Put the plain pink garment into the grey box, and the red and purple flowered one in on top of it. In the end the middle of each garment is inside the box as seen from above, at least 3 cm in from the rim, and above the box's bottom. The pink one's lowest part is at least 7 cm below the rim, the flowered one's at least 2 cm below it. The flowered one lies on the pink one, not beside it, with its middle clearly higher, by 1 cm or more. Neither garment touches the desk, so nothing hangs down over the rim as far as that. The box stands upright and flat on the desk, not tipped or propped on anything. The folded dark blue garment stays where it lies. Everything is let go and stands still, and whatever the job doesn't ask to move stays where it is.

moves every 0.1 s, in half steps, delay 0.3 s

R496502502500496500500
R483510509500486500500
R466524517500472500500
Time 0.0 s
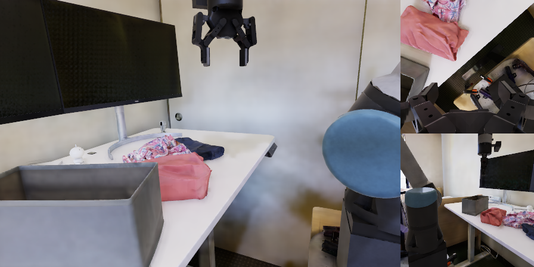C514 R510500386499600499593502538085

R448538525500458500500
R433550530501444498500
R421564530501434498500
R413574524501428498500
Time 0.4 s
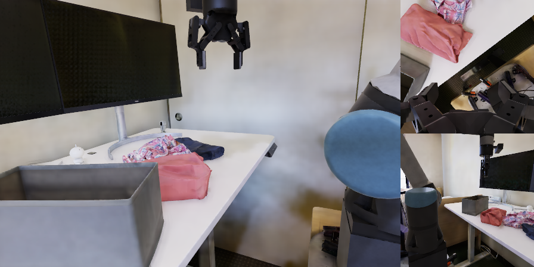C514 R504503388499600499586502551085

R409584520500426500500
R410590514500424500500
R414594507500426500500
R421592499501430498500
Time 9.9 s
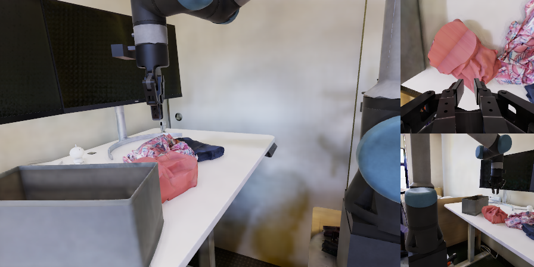C514 R467527393500600501508499600031

R488528486498528499529
R488530486498528499516
R486532485498528499500
R488530486498524499500
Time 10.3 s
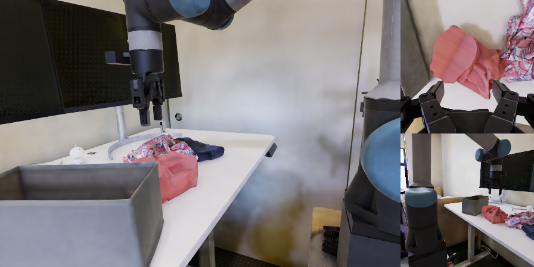C514 R464531391499600501524500597082

R489528487499522497500
R491526488499522497500
R493524489499520497500
R493522489498518499500
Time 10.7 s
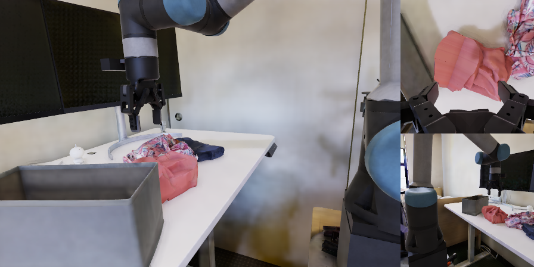C514 R461535388499600500540500592085

R495522490498516499500
R495520490498514499500
R496520491498512499500
R496518491498512499500
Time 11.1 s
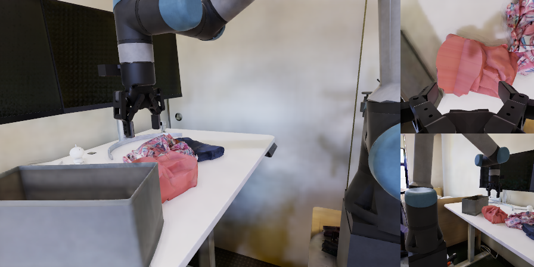C514 R459537387499600501551500586085

R497518493498512499500
R499516495499508497500
R499516495499506497500
R499514495498506499500
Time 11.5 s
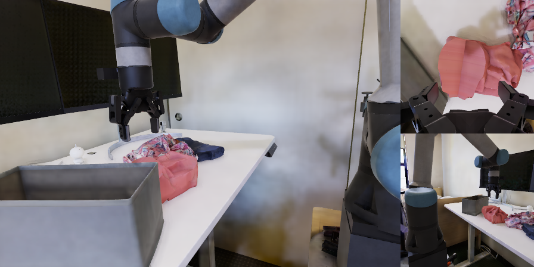C514 R458539386499600501557500582085

R497514493498508499500
R499512495498508499500
R499514495499506497500
R499512497498506499500
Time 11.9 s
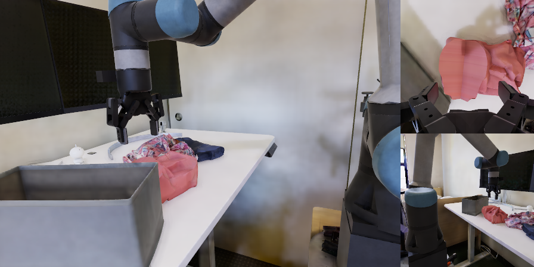C514 R458540385499600501561500579085

R499512497
R499510497498506499500
R499512497499506497500
R499512497498506499500
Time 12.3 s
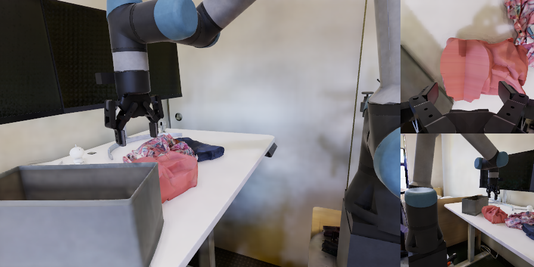C514 R457541385499600501564500577085

R499512497498506499500
R500510496
R500512496499506497500
R499510497
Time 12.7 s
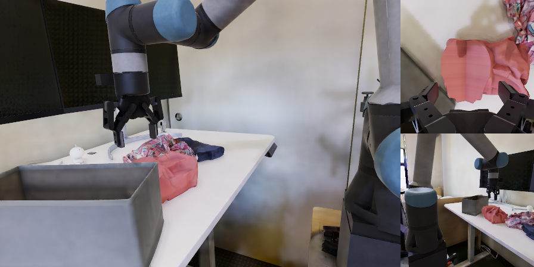C514 R456542384499600500566500575085

R499510497498506499500
R499508497
R501508498
R503508499
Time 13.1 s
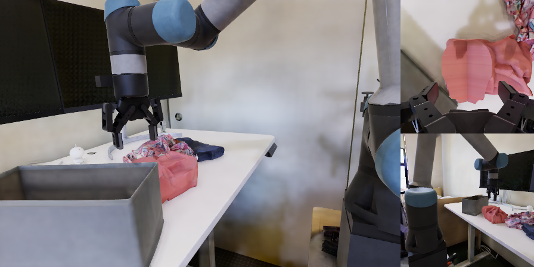C514 R456542384500600500568500573085

R503508499
R503508499
R502506501
hold
hold
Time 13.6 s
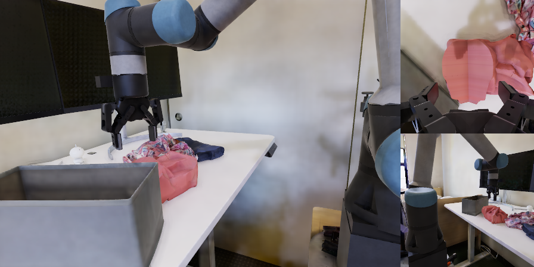C514 R456543383500600500569500572085

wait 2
R501512498
R501524498
R501534498
R501526498
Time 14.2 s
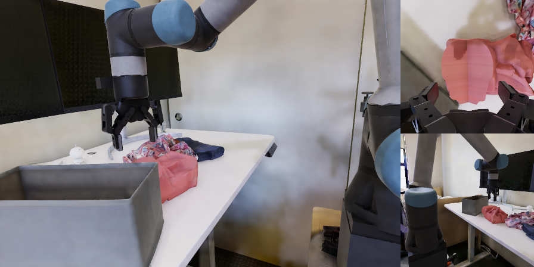C514 R456544384500600500569500572085

R501526498
R501528498
R501534498
R501528498
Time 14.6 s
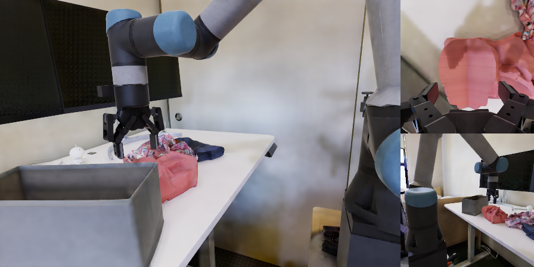C514 R456549383500600500569500572085

R499526497
R499528497
R501530498
R502528497
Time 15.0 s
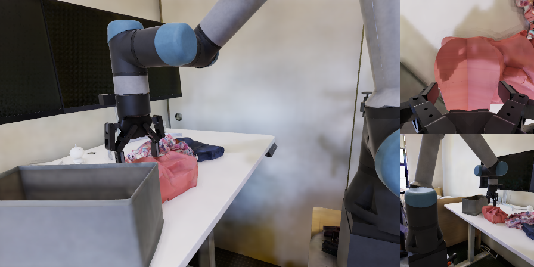C514 R456554383500600500569500572085

R502524497
R499522497
R499520497
R499520497
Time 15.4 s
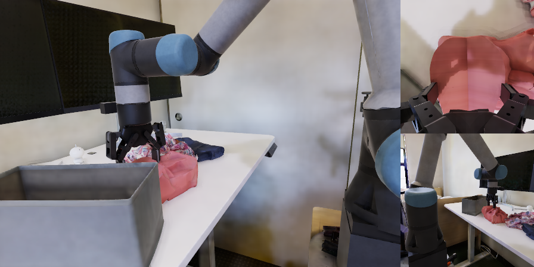C514 R457559383500600500569500572085

R502518497
R499516497
R499512497
R499510497
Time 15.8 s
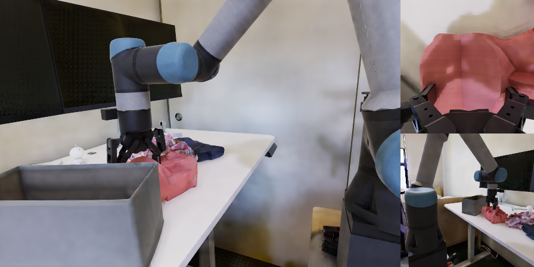C514 R457563383500600500569500572085

R499510497
R499510497
R499510497
R499508497
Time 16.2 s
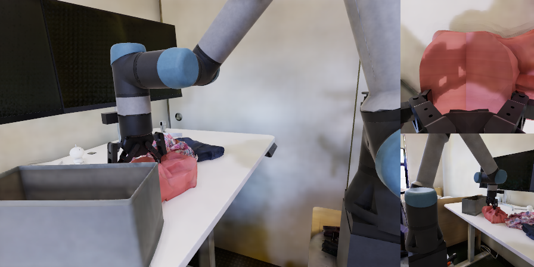C514 R457565383500600500569500572085

R499508497
R499508497
R500506496
R500506496
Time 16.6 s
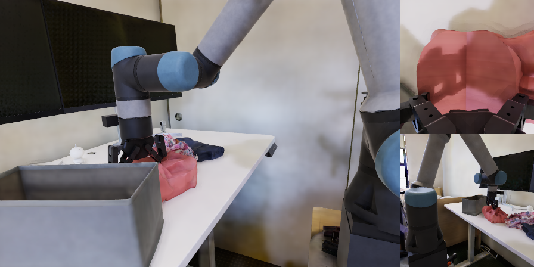C514 R457566383500600500569500572085

R499506497
R499506497
R499506497
R501506498
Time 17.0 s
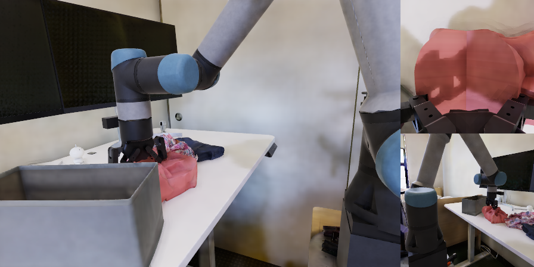C514 R457567383500600500569500572085

R501508498
R502506497
R499506497
R499506497
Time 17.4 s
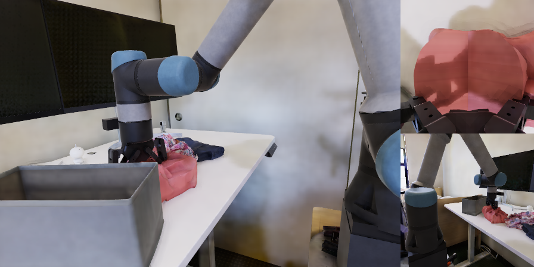C514 R457568383500600500569500572085

R499506497501500498460
R499502497501500498460
R499502497500500500460
R499500497500498500460
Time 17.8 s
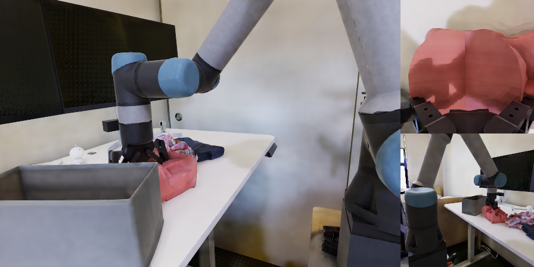C514 R457569383500600500569500572083

R501500498500498500460
R504496498501500498460
R504500498501500498460
R504500498499500497460
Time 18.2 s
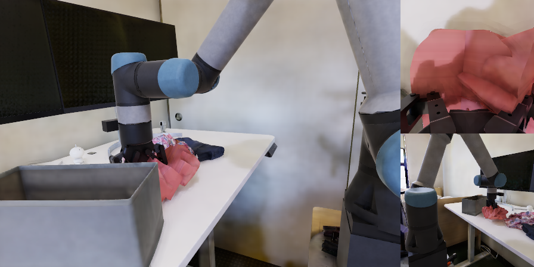C514 R456568383499600500569501572041

R504502498498500499461
R504502498
R503502499
R504502500
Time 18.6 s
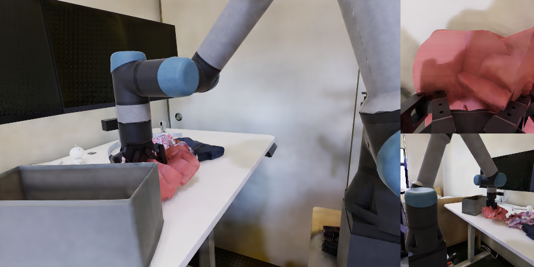C514 R456568383500600500569500572038

R504502500
R504502500
R504502500
R504502500
R504502500
R504502500
R504502500
R504502500
R504502500
R504502500
R504502500
R504502500
R504502500
R504502500
R504498500
R504492500
R503488499
R502486501
R499482502
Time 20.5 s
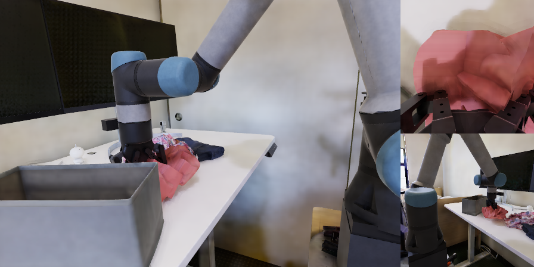C514 R457568383500600500569500572037

R499480502
R496484502
R496488502
R495490504
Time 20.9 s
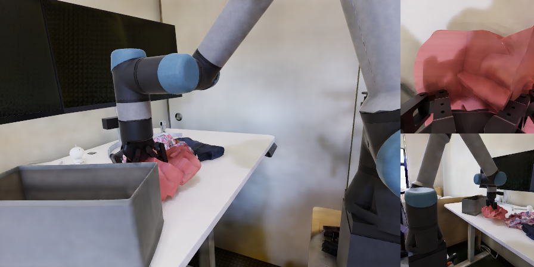C514 R457566382501600499569500572037

R496492502
R496492502
R496492502
R498494503
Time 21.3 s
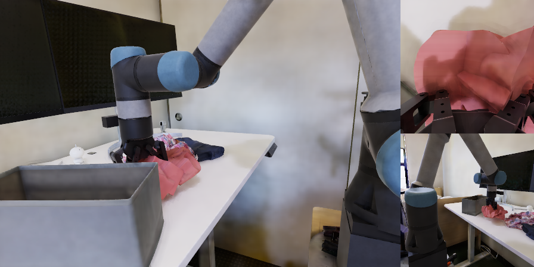C514 R457566382501600499569500572037

R499496502
hold
hold
hold
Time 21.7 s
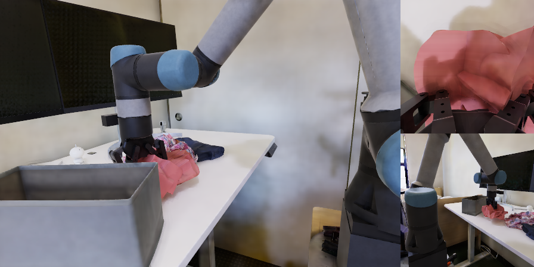C514 R457565383500600500569500572036

hold
hold
R500488500
R500476500
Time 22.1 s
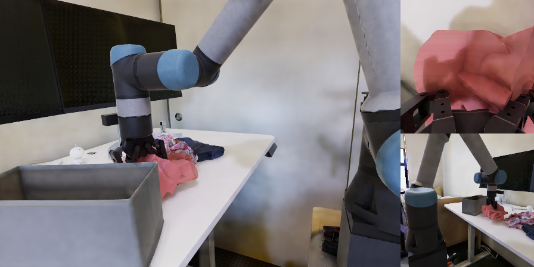C514 R457565383500600500569500572036

R500466500
R500466500
R500468500500492500490
R499468502500486500490
R499468502500482500490
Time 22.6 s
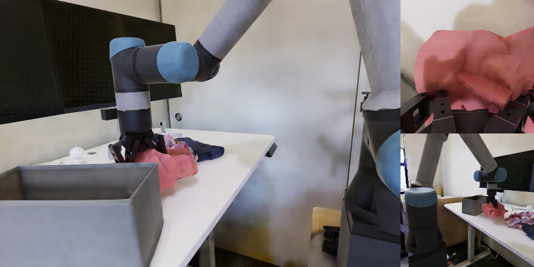C514 R457560383500600500569500572036

R500466500500482500490
R500466500500482500490
R500466500500480500490
R499468502500482500490
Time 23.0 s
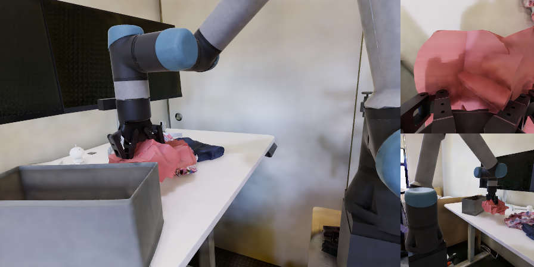C514 R457554383500600500562500578036

R500468500500480500490
R500468500502482501490
R500466500502480501490
R500466500500482500490
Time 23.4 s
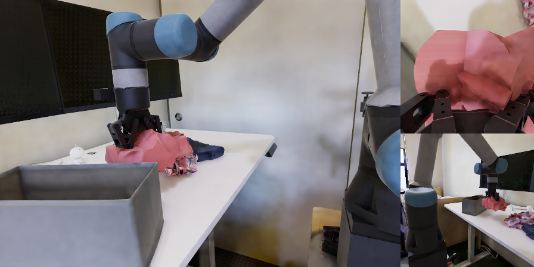C514 R457548383500600500553500585036

R498466499500480500490
R498468499500482500490
R498468499500480500490
R500468500500480500490
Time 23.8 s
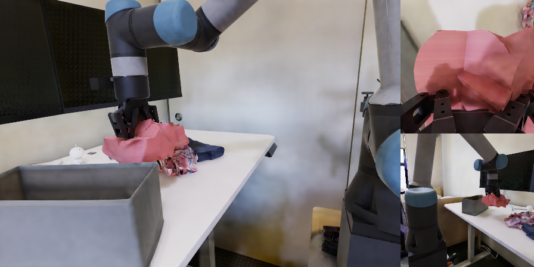C514 R457542383500600500542500591036

R500466500500480500490
R500466500500482500490
R498466499500482500490
R498468499500480500490
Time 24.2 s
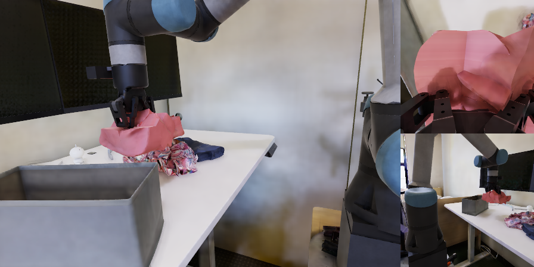C514 R457536383500600500530500595036

R498468499500480500490
R500468500500480500490
R500466500500482500490
R500466500500482500490
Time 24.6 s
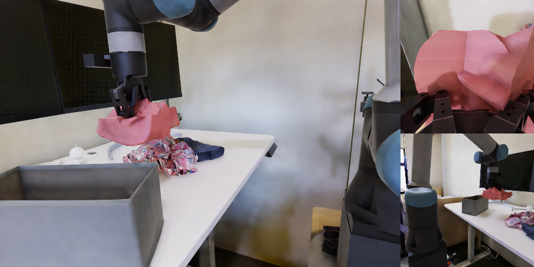C514 R457530383500600500519500598036

R500466500500482500490
R500480500500488500490
R500492500500494500490
hold
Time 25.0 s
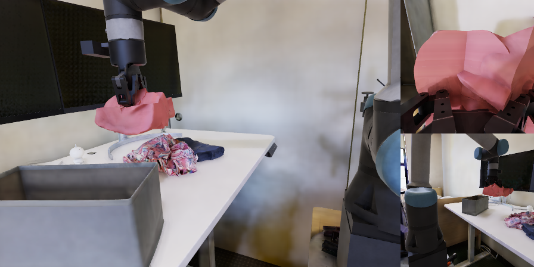C514 R457524383500600500507500600036

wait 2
R496500488497500501490
R491500476496500500490
R489500468493500500490
R489502468493500500490
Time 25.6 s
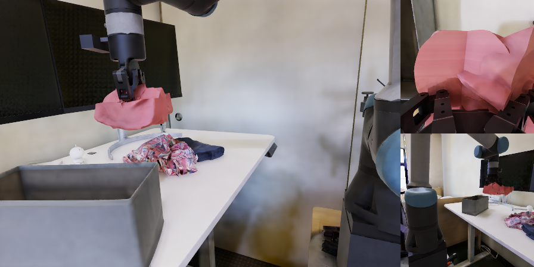C514 R457523382500600500505500600036

R489504468493500500490
R488504465
R492504474496500500490
R492504474
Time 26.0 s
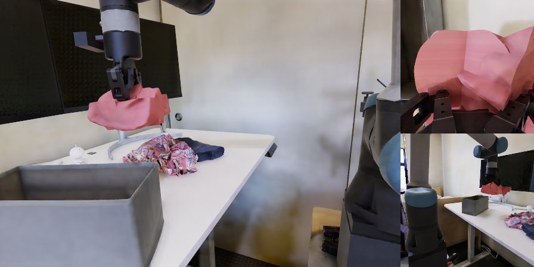C514 R455523377500600496505504600036

R490504473493500500490
R487504467493500500490
R487504467491500499490
R488504465494500499490
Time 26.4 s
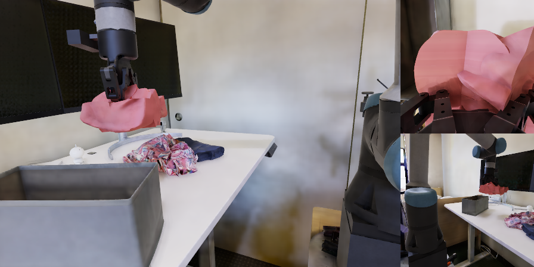C514 R454523372499600494505506600036

R488504465494500499490
R492504474
R491504476496500500490
R490504473494500499490
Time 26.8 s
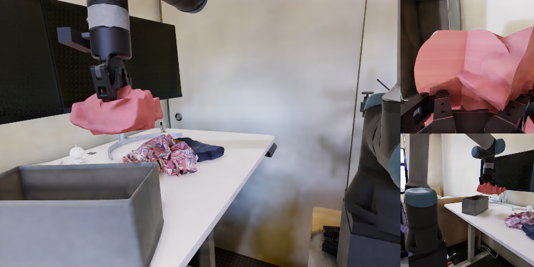C514 R452523366499599490505510599036

R488506465493498500490
R488506465493498500490
R488506465493500500490
R488504465494500499490
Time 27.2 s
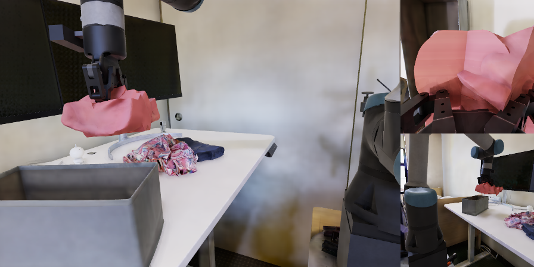C514 R450522362499599487505513599036

R492504474
R492504474496500500490
R491506472494500499490
R488506465491500499490
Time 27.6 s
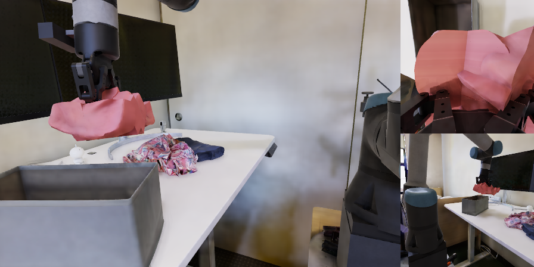C514 R448522356499599484504516599036

R488506465493500500490
R490504466493500500490
R488504465494500499490
R492506474
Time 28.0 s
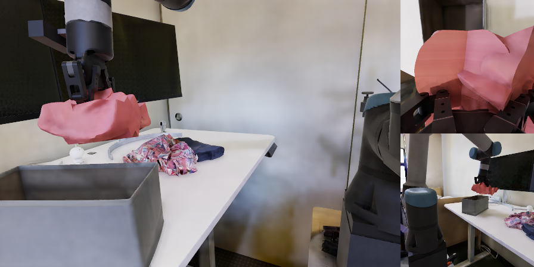C514 R447523351499598480505520598036

R492506474496500500490
R490506473494500499490
R490506466493500500490
R490506466494500499490
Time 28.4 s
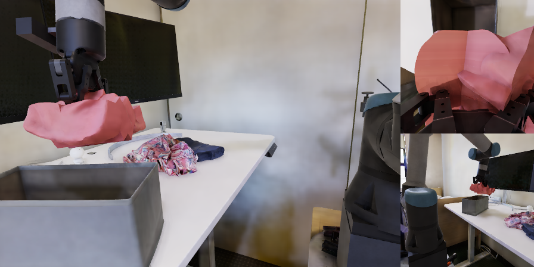C514 R445522347499597477505523597036

R492506467493500500490
R491504469494500499490
R493506473
R494506475496500500490
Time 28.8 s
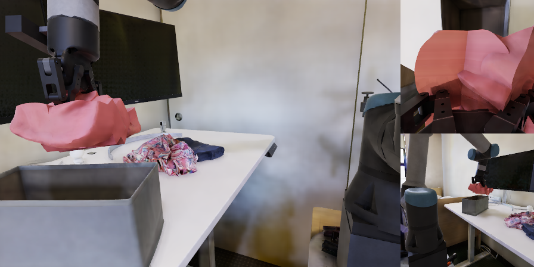C514 R443522341498596474505526596036

R493506477
R494504480496500500490
R495506481
R496506484497500498490
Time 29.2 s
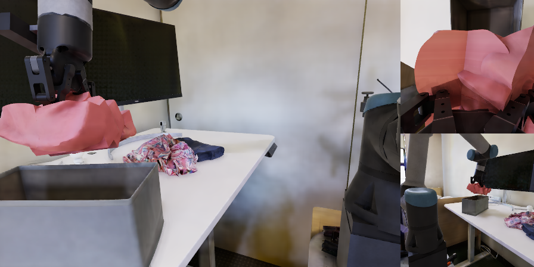C514 R442522337498596471505529596036

R493506484
R495504485496500500490
R495504485
R496506488
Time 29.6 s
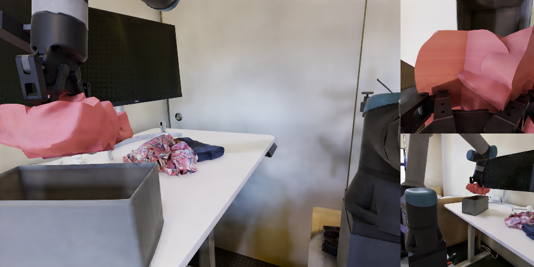C514 R441522334498595470505530595036

R497504489498500499490
R496504491
R497504489497498498490
R496504491
